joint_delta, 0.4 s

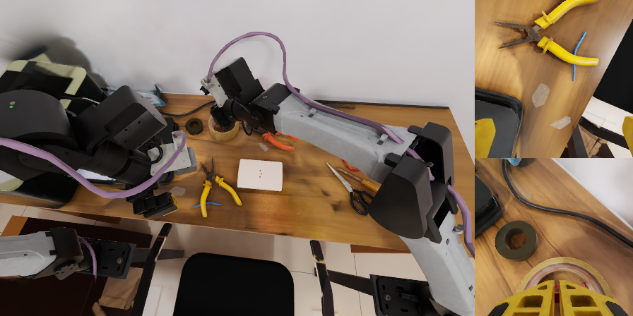R joints 51 144 127 -25 -1 -1, 414 118 94, 45 59 -67, 80 -60 0, 3. L joints -49 79 67 -65 4 16, 174 182 152, 10 -23 -97, -91 -42 1, 94. Camera 54 -3 552, 42 9 -90, 11 -99 -5

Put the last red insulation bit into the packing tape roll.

R501530499511514511497 L500500500500500500501
